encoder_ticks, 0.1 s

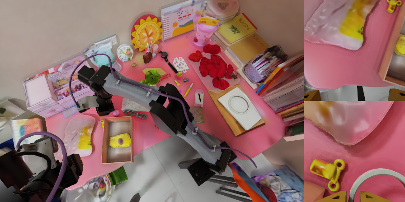R joints 28 141 127 -66 -22 -50, 427 79 57, -3 41 -91, 98 -15 -10, 6. L joints 3 65 71 -69 5 10, 255 218 225, 45 -7 -89, -14 -99 0, 49. Camera 115 10 702, 34 -21 -92, -52 -85 0
2366,3656,3499,1297,1793,1480,6,2082,2789,2852,1267,2109,2162,49

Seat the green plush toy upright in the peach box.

2339,3501,3326,1404,1811,1521,0,1999,2820,2832,1347,2110,2158,60
